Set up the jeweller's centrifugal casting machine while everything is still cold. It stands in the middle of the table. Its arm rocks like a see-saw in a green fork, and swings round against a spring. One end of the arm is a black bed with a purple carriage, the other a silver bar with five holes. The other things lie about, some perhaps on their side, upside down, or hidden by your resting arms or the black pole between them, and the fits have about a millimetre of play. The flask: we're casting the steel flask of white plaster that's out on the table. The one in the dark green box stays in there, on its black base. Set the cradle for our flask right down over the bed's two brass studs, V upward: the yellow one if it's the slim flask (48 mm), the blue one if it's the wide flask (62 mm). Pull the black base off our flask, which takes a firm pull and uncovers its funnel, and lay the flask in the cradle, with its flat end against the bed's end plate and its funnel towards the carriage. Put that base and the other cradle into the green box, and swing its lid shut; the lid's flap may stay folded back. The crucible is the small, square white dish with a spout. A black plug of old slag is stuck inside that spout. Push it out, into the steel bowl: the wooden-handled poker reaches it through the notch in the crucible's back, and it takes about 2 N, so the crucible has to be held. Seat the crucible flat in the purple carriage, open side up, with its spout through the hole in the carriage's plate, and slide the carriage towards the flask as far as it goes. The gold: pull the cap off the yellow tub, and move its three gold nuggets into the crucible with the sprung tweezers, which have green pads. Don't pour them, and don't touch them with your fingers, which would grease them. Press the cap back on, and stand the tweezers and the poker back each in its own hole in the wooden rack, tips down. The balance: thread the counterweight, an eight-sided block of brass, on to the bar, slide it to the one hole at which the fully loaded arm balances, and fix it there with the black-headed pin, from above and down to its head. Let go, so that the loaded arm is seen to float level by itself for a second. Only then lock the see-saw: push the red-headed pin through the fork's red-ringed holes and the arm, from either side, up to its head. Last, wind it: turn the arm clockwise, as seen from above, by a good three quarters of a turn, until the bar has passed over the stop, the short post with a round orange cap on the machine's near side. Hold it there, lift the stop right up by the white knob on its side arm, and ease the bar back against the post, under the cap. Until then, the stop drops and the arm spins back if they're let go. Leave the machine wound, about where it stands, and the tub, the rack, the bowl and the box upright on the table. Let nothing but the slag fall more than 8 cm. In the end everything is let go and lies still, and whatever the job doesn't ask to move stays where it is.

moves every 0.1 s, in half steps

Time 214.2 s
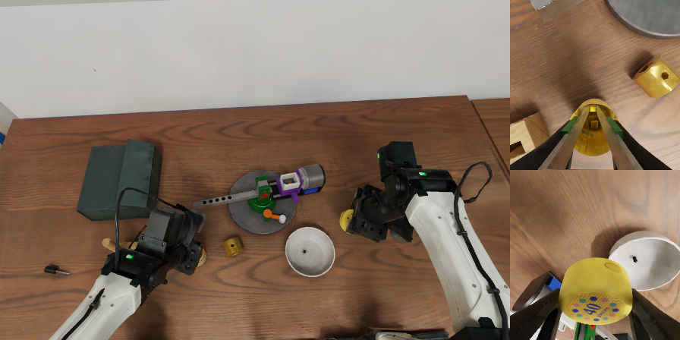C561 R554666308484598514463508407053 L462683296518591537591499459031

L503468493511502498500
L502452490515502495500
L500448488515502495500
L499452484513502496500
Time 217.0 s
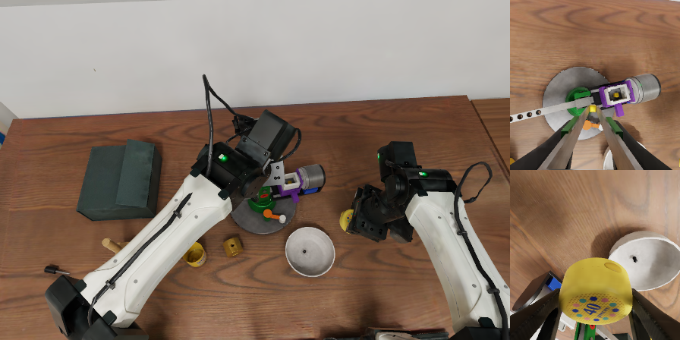C561 R554666308484598514463508407053 L506643330516583553598482498031

L578496539505476483500
L569506535503478486500
L555512531502480490500
L536512523501484494500
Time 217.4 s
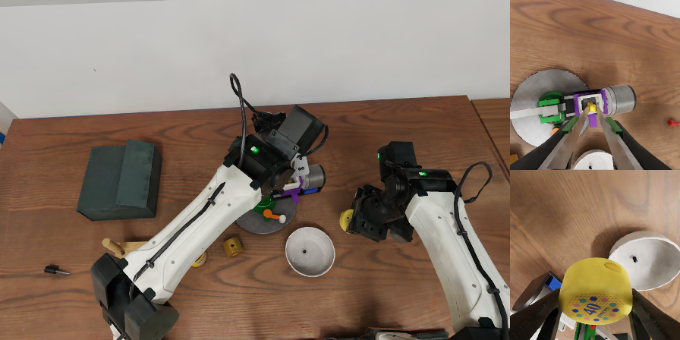C561 R554666308484598514463508407053 L517645335518582554596474506031

L521518518500488500500
L512520514501492504500
L510522514501494506500
L508518512501496506500
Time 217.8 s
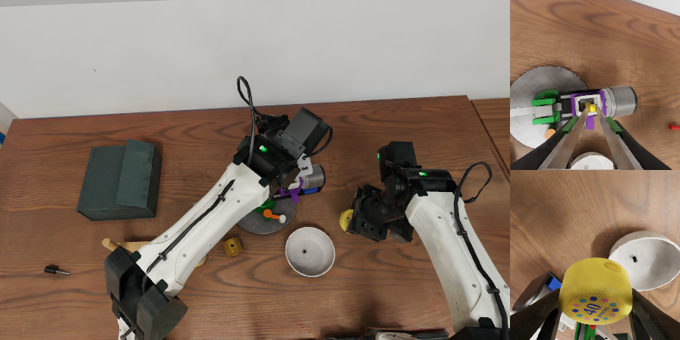C561 R554666308484598514463508407053 L518648336517583553596475510031

L510516512501496506500
L508514512501496504500
L510514512503496505500
L508516510503496507500
